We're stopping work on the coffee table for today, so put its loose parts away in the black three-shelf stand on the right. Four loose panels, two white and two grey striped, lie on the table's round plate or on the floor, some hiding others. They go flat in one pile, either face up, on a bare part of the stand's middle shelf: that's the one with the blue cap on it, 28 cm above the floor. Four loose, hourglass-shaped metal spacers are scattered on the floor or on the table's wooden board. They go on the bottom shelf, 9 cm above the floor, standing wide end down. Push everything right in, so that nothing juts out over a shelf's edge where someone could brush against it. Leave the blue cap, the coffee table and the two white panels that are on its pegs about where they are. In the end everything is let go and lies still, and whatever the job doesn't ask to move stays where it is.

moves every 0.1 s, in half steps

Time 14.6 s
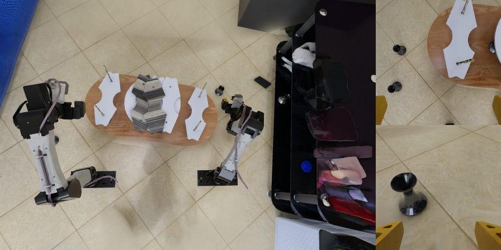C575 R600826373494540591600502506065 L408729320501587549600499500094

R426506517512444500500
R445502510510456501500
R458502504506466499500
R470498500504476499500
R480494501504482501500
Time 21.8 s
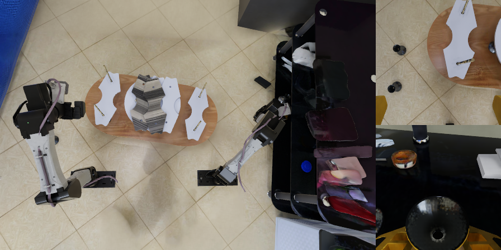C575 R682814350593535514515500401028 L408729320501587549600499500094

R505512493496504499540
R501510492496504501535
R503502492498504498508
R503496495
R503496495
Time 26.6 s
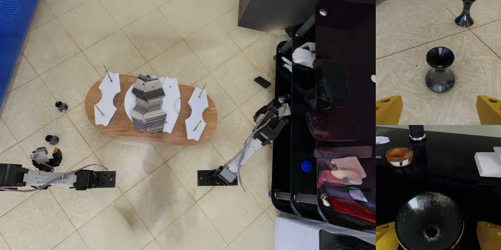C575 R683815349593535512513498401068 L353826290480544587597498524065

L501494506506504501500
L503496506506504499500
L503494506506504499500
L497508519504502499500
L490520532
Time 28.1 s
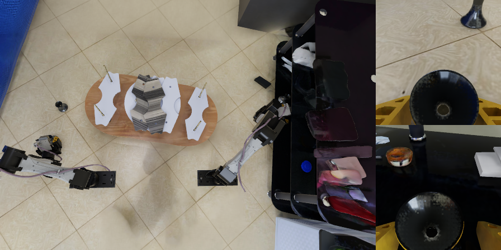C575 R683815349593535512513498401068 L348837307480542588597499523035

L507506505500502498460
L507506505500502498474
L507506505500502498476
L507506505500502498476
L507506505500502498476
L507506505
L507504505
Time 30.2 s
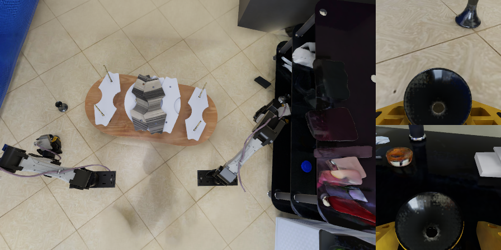C575 R683815349593535512513498401068 L352836307484547587597491522025

L532382524478502501490
L540360539475504512490
L550358541476502516490
L574374538478500513490
L584386534479496511490
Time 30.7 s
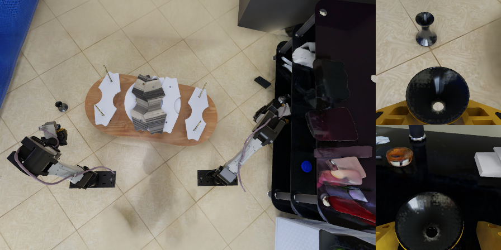C575 R683815349593535512513498401068 L371813315494564577599492515022

L591398527481494511478
L594404521485492510481
L597412512492490511481
L602418507496488511481
L609428496499488510490
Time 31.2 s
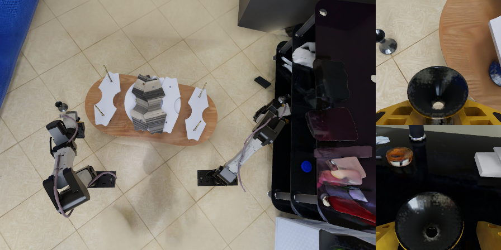C575 R683815349593535512513498401068 L399795319498574568600496506020

L608434490503488508490
L609448484507486507490
L608462480509486505490
L608484476511486504490
L603502473509484505490
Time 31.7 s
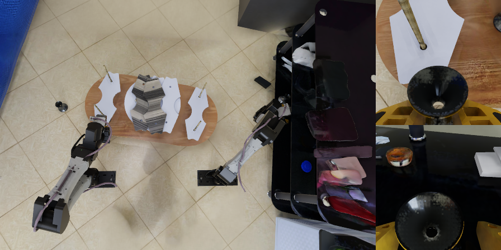C575 R683815349593535512513498401068 L432791313504576565600500493020

L603514469512484502490
L600524467516482502490
L607522470525482494490
L611518470531484489490
L608522466532486485490
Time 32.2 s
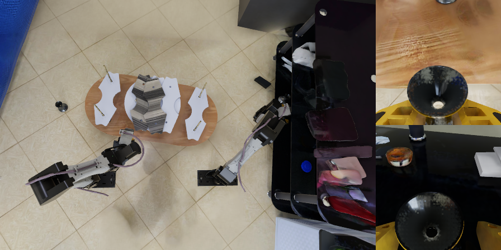C575 R683815349593535512513498401068 L459802301506575566599506484020

L612524463534488483490
L613534459536490481490
L612540453535492479490
L604552452539494476490
L602558451540498472490
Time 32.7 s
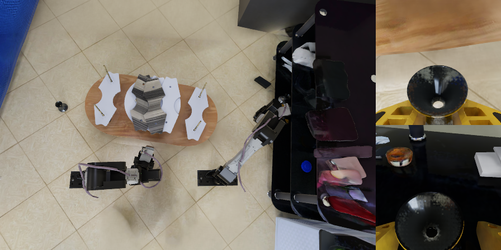C575 R683815349593535512513498401068 L483819287513563576597506479020

L583564460543498474490
L566564468543498476490
L539556488535496479490
L522548501527494480490
L512528510520494485490
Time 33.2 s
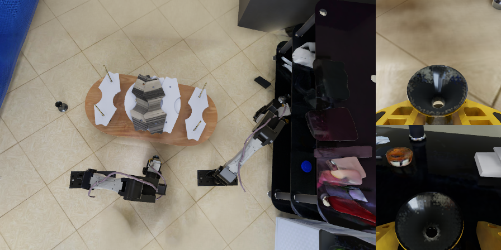C575 R683815349593535512513498401068 L493836280519545587597503477020

L509522509512496488490
L503518504501498494540
L498518500493498497540
L498516498492498499538
L504498501497498494512
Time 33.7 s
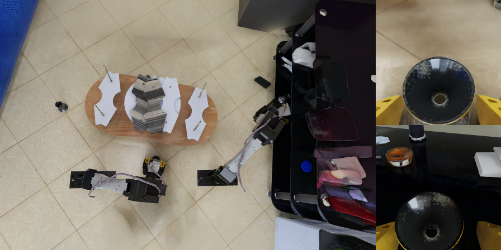C575 R683815349593535512513498401068 L493840280519543588598501478066

L507492503501498494506
L505492503
L505490505
L505490505
L505490505
L505490505
L505490505
L503490506
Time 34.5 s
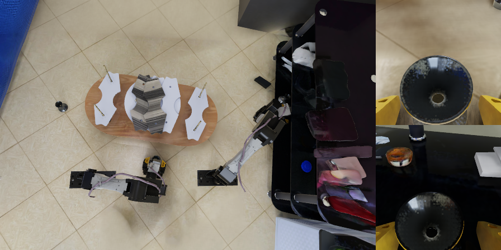C575 R683815349593535512513498401068 L493840280520543588598500478070

L503492504
L501492504
L503492504
L504476485501498496500
L505460465
L507448434496500488500
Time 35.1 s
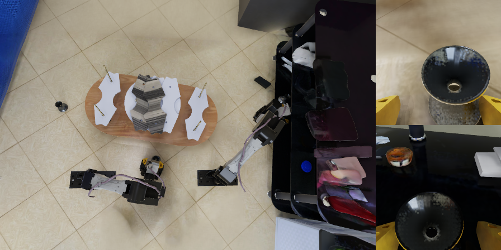C575 R683815349593535512513498401068 L489839278516544589597510478070

L519442410490498475500
L504434417482494476500
L484432432473490480500
L468404476462484489500
L454382515458482500500
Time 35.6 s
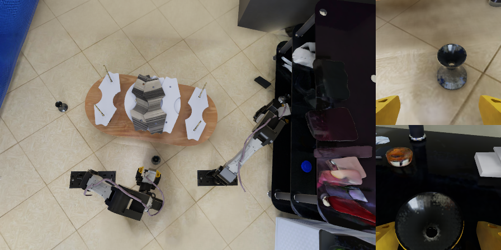C575 R683815349593535512513498401068 L485823266515553584598506479070

L448374544458482506500
L444382561461486512500
L437394568466492515500
L431398571468496515500
L436394572471500510506
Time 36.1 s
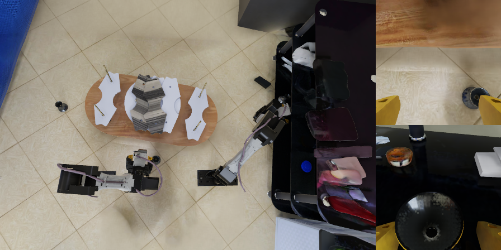C575 R683815349593535512513498401068 L473796281502570571600503494071

L442388571473504506506
L437390568476508503500
L439386568478510501500
L432386562480512501500
L427388557482514501500
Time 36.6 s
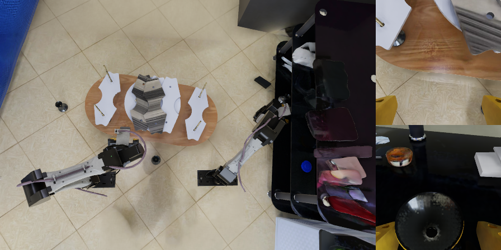C575 R683815349593535512513498401068 L455774298495580560600504502075

L425388551484516498505
L422386548488518498505
L420392546487518496500
L420398544486520498500
L417398540489522496500
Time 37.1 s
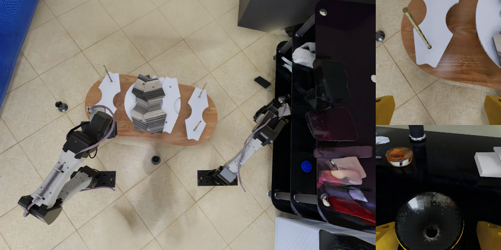C575 R683815349593535512513498401068 L433752310492586551600504508080

L417398542491524493500
L420404536497524490500
L426408535501526490500
L441424527503526492500
L453434525507526491500
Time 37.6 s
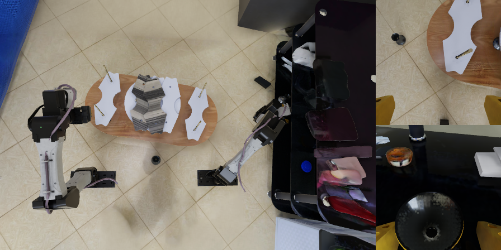C575 R683815349593535512513498401068 L411735317495589546600501508080

L471452522507522493500
L483462525509516495500
L498474516508514497500
L505480505508510497500
L508482499508508497500
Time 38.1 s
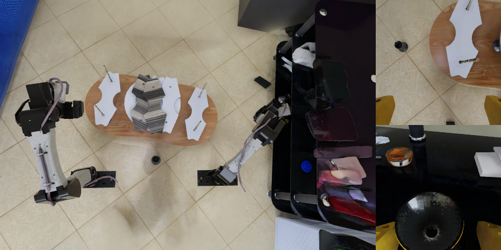C575 R683815349593535512513498401068 L407732321499588547600500502080

L508482497508506497500
L506482497506504497500
L506482497506504497500
L506482497506504497500
L506484499506504497500
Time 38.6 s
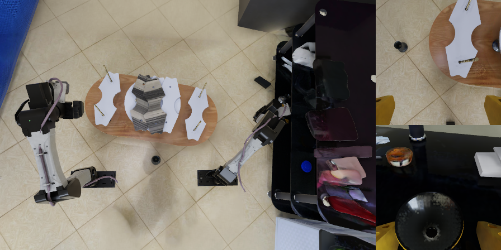C575 R683815349593535512513498401068 L407731321499588547600500502080

L506484499506504497500
L506484499506504497500
L506484499506504497500
L506484499506504497500
L504488497506504497500
L504492497
L504494497
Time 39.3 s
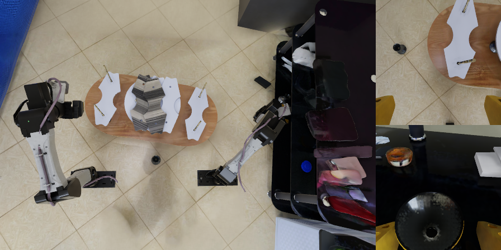C575 R683815349593535512513498401068 L407730321501588548600499500080

L504494497
L502494498
L501494496
L501494496
L501494496
L501494496
L501494496
L501494496
L499496496
L500496498
hold
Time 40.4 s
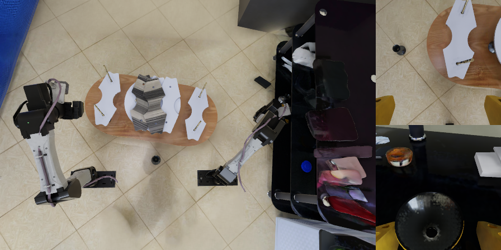C575 R683815349593535512513498401068 L408729320501587549600499500080

hold
hold
R475478496502502498500
R452456491503504495500
R425448485504504497500
R410428495507504495500
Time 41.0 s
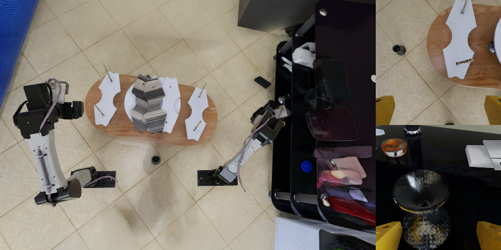C575 R676815345593536510512495401068 L408729320501587549600499500080

R398422505510494501500
R391428504509486507500
R379422500508480513500
R367410503510476515500
R358400509514472514500
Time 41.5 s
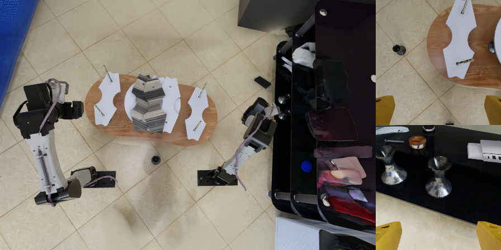C575 R652801344588543519523495403068 L408729320501587549600499500080

R354398511516470514500
R357402505516472512500
R358406498516474510500
R361408490517474508500
R364410483517476506500
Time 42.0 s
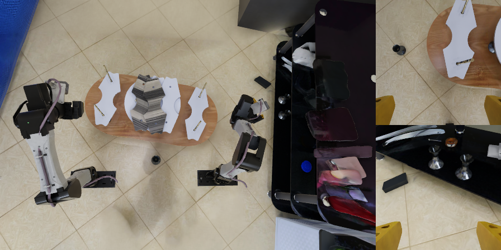C575 R623782345579547538542502409068 L408729320501587549600499500080

R366414479517476506500
R365416475517474506500
R367406475521474505500
R367398477523472505500
R370402468523472505500
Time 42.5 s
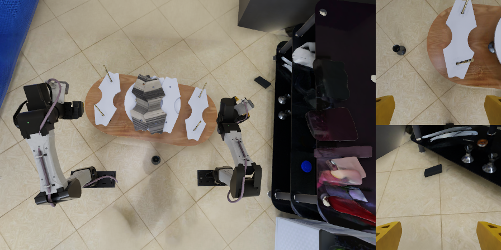C575 R593764341566547559563510423068 L408729320501587549600499500080

R370402466523472507500
R371404458525470508500
R370408454528468510500
R372424442525466508500
R373436434524464509500
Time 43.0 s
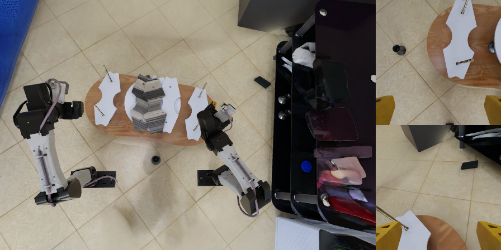C575 R563751331543542580583517446068 L408729320501587549600499500080

R381474420519464505500
R390506413517462504500
R402544409514464498500
R414580407509464491500
R421592413511466492495
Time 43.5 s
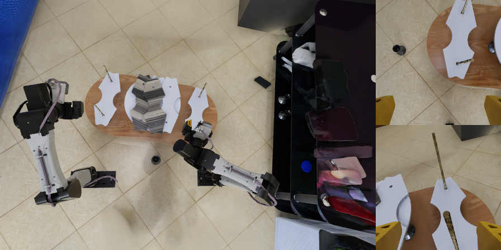C575 R537757312513537592596516479067 L408729320501587549600499500080

R425596416511466494495
R433598417512466498500
R439600418512466496500
R449604416509466495500
R453606416509466495500
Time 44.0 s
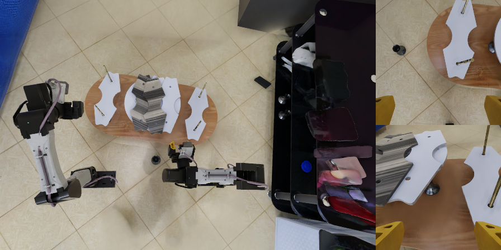C575 R519780293487534593599512509064 L408729320501587549600499500080

R461608413509464495500
R465608414509464493500
R461608411507462491500
R454606408507462491500
R462606417506462487500
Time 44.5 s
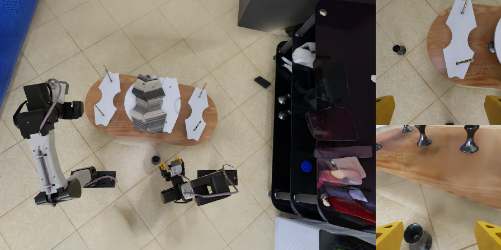C575 R507805274462534586592508537064 L408729320501587549600499500080

R463606425506466489500
R472592444508470485500
R478584459510474482500
R488560484512482482500
R496546499511488480500
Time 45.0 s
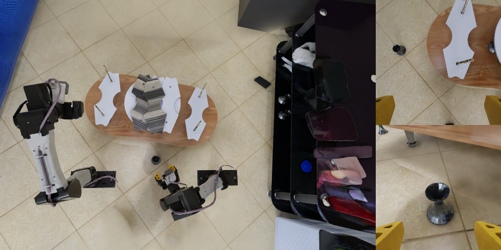C575 R501822265450533580586507551064 L408729320501587549600499500080

R503524504510492482500
R502510502506494487500
R502502502505498491500
R502500502503500493500
R504500501
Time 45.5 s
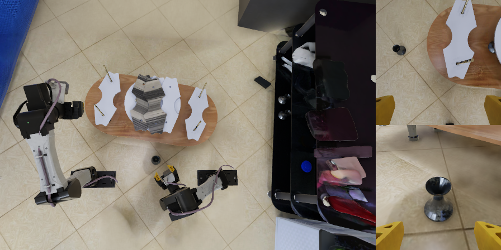C575 R501826264450534580584498554064 L408729320501587549600499500080

R505500503
R502498502
R502498502
hold
R502498502
R502498502
R502498502
hold
R503508520503500495500
R501518536505498491500
R486536557506498487500
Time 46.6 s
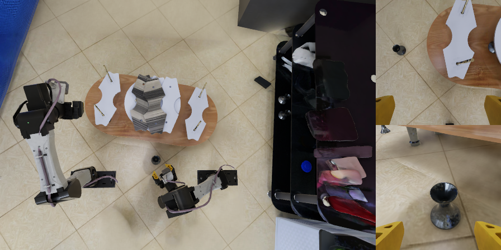C575 R497826267449532580585507552064 L408729320501587549600499500080

R473550563509494480500
R472556561510492474500
R467554549508488475500
R475542534507488477500
R481534523505488481500
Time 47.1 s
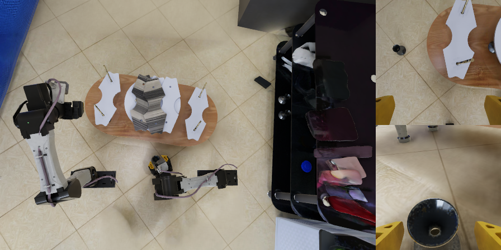C575 R492834280451532581586501551064 L408729320501587549600499500080

R487524506502490488500
R492518497499492492500
R495510493497494496460
R499508494499496496460
R501508496499496496460
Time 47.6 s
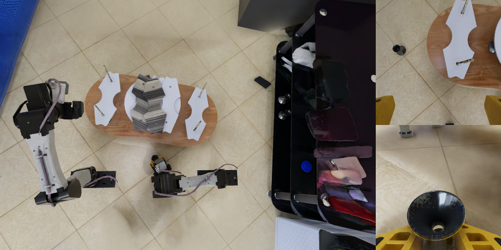C575 R490836280451533581585499553022 L408729320501587549600499500080

R501508496499496496474
R501508496499496496481
R501508496499496496482
R501508496499496496482
R501508496
R501508496
R501508496
R501508496
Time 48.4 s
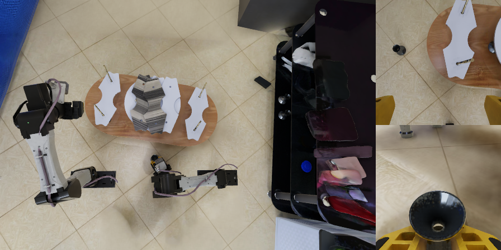C575 R490836280450533580585499553018 L408729320501587549600499500080

R501508496
R501508496
R501506496
R501506496
R504506497
R504506497
R504506497
